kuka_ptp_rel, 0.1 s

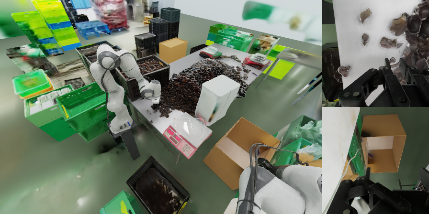R joints 3 -63 9 -160 5 125 7, 345 -440 399, 48 2 -88, 0 100 2, 87. L joints -32 -9 19 -168 7 159 63, 323 421 67, 0 0 -100, 100 10 0, 23. Camera -131 -254 994, 40 54 -74, 80 -60 0

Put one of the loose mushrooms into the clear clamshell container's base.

R: GRIP(87.4)
L: PTP_REL {A1 -0.02, A2 0.10, A3 0.02, A4 -0.07, A5 -0.08, A6 0.18, A7 0.07}
L: GRIP(23.6)
